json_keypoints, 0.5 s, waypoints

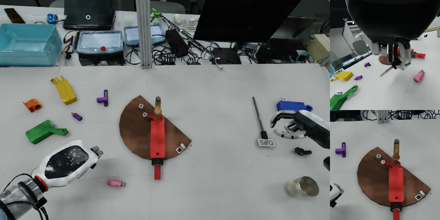R 460 -505 226, 16 97 -20, 95 -21 -24, 36, tips -29 110 191, -30 161 192, -52 159 185, -19 106 114, -62 116 85. L 372 205 135, -14 -38 -92, -82 57 -11, 21, tips -65 -109 174, -63 -151 176, -84 -159 173, -37 -102 119, -79 -117 77. Camera 186 -29 844, 50 -7 -86, -6 -100 5
{"right": {"points": [440.8, -621.3, 249.9, 433.8, -499.5, 232.7, 486.8, -511.2, 219.3], "thumb": [-29.3, 110.2, 191.1], "index": [-30.1, 160.8, 192.3], "middle": [-51.5, 159.3, 185.0], "ring": [-18.6, 106.1, 113.9], "little": [-62.2, 116.1, 84.7]}, "left": {"points": [388.6, 250.4, 245.3, 354.8, 216.8, 133.2, 388.3, 193.6, 137.6], "thumb": [-65.2, -108.8, 174.5], "index": [-62.9, -151.1, 176.2], "middle": [-83.7, -159.0, 172.9], "ring": [-37.0, -101.9, 119.1], "little": [-79.5, -117.0, 76.9]}}

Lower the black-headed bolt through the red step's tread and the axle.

{"right": {"points": [440.7, -621.4, 249.8, 430.7, -498.9, 233.4, 489.7, -511.9, 218.5], "thumb": [-29.3, 110.4, 191.0], "index": [-30.1, 160.6, 192.2], "middle": [-51.5, 159.2, 184.9], "ring": [-18.5, 106.1, 113.8]}, "left": {"points": [407.4, 178.0, 216.5, 380.0, 86.7, 142.9, 398.8, 80.7, 146.1], "thumb": [-65.2, -108.6, 174.6], "ring": [-36.8, -102.0, 118.9]}}
